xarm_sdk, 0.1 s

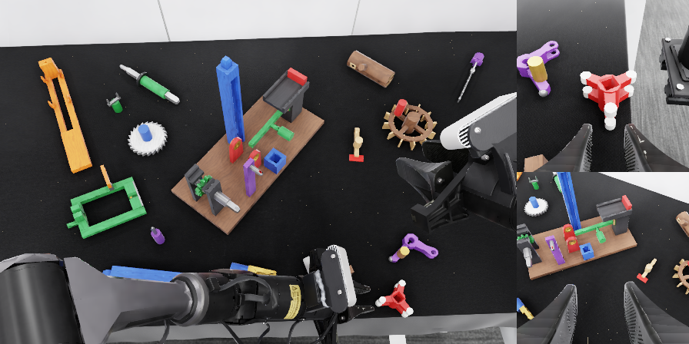R 222 -177 298, 68 41 -61, 51 -86 -2, 32. L 130 -150 35, 5 -85 -52, -100 -6 -1, 22. Camera 2 -3 704, 47 0 -88, -4 -100 -2
right.set_servo_cartesian([222.4, -177.0, 298.2, -177.8, -52.5, 28.7])
right.set_gripper_position(273)
left.set_servo_cartesian([130.2, -149.5, 35.3, -179.5, -58.4, -87.3])
left.set_gripper_position(190)

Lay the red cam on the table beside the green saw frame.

right.set_servo_cartesian([222.3, -177.0, 298.2, -177.8, -52.5, 28.7])
right.set_gripper_position(281)
left.set_servo_cartesian([129.7, -150.8, 36.4, -179.4, -58.7, -87.2])
left.set_gripper_position(189)
